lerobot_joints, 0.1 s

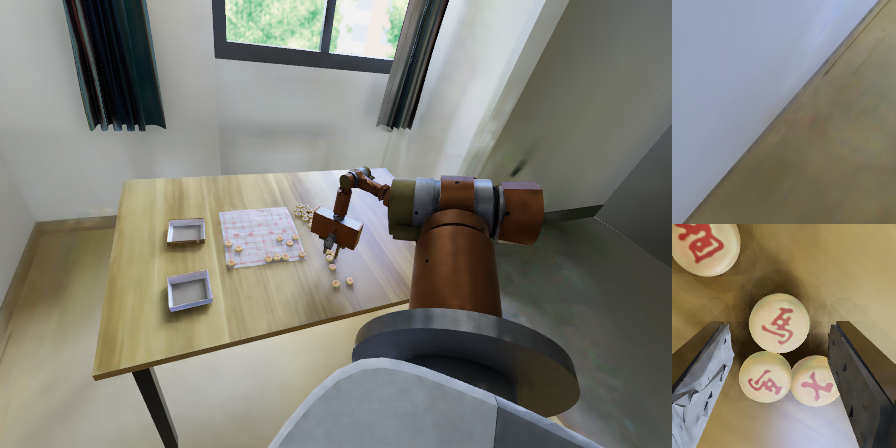R joints 87 -41 -66 -74 60 86 -107, 414 -799 34, 0 0 -100, 100 6 0, 33. L joints 73 98 -94 -82 10 45 -17, 611 471 -73, 65 2 -76, 2 -100 -1, 84. Base. Head -62 45. Camera 140 -46 778, 27 -74 -61, -87 -46 17
{"right_j1.pos": 87.4, "right_j2.pos": -41.2, "right_j3.pos": -66.3, "right_j4.pos": -73.6, "right_j5.pos": 60.3, "right_j6.pos": 85.7, "right_j7.pos": -107.4, "right_grip.pos": 39, "left_j1.pos": 73.3, "left_j2.pos": 97.6, "left_j3.pos": -94.0, "left_j4.pos": -81.6, "left_j5.pos": 9.8, "left_j6.pos": 45.3, "left_j7.pos": -17.2, "left_grip.pos": 100, "forward.pos": 0.0, "left.pos": 0.0, "turn_left.pos": 0.0, "pan.pos": -61.7, "tilt.pos": 45.0}

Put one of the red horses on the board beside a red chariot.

{"right_j1.pos": 87.5, "right_j2.pos": -41.5, "right_j3.pos": -66.6, "right_j4.pos": -73.3, "right_j5.pos": 60.0, "right_j6.pos": 85.3, "right_j7.pos": -107.6, "right_grip.pos": 38, "left_j1.pos": 73.3, "left_j2.pos": 97.6, "left_j3.pos": -94.0, "left_j4.pos": -81.6, "left_j5.pos": 9.8, "left_j6.pos": 45.3, "left_j7.pos": -17.2, "left_grip.pos": 99, "forward.pos": 0.0, "left.pos": 0.0, "turn_left.pos": 0.0, "pan.pos": -61.7, "tilt.pos": 45.0}
